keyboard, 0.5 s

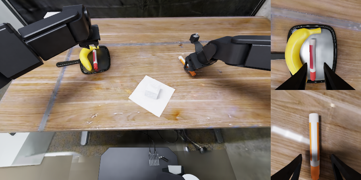R 263 437 383, -12 94 33, 93 -1 36, 55. L -198 377 450, -6 95 31, 98 -1 21, 30. Base. Camera 463, 0 87 50, 100 0 0

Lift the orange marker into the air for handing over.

R> d1 f3 L> a1 r7 w1 i1
